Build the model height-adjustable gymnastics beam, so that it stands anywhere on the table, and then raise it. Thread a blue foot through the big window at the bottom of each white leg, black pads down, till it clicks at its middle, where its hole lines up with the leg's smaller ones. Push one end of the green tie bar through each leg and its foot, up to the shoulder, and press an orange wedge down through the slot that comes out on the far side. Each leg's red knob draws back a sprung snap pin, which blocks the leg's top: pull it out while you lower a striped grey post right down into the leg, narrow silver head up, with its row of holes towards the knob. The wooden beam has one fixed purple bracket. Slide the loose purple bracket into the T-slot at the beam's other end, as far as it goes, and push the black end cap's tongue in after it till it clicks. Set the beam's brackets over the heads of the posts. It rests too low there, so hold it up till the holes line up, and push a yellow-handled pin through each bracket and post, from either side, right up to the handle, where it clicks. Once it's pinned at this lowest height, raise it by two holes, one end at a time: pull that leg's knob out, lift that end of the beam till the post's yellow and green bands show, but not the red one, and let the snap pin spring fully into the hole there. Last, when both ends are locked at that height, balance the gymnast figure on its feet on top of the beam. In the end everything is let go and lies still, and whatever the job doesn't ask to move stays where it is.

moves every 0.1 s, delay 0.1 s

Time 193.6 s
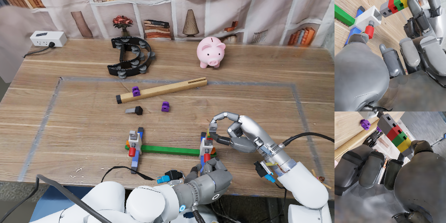C557 R528644326404526508492501400018e563643203 L525661306506552585600496495032e407636247

L504504500503502502500
L504502498
L502501499
L501501500
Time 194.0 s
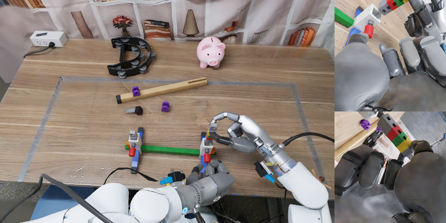C557 R528644326404526508492501400018e563643203 L526663306507549587600499492032e407635248

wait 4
R500502500 L501507509499501501500
R501503500500501500490 L501513516
R501504500 L500513519
R500504500500501500490 L500511514
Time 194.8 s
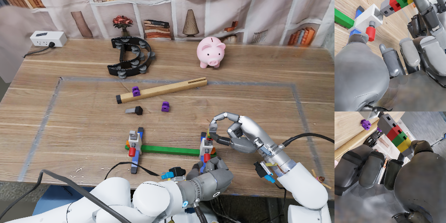C557 R528644326404526509491501400018e563643203 L527666310508550586600500491032e408635250

R500505500 L501509510
R500504500500501500490 L501505507
R500502500 L501504506
L501504506
